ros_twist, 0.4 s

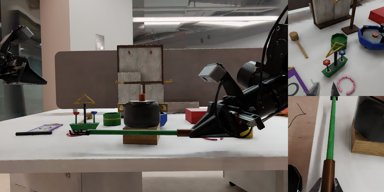R 309 -100 38, 4 90 -43, 100 -4 0, 14. L 415 263 146, 77 -53 -34, -57 -82 1, 14. Camera -32 -14 118, 100 3 -3, 3 -100 -2

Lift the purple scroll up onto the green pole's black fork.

right_twist: {linear: {x: -0.029, y: 0.084, z: 0.018}, angular: {x: -0.01, y: 0.02, z: -0.49}}
right_gripper: {position: 0.000}
left_twist: {linear: {x: 0.000, y: 0.000, z: 0.000}, angular: {x: 0.00, y: 0.00, z: 0.00}}
left_gripper: {position: 0.014}
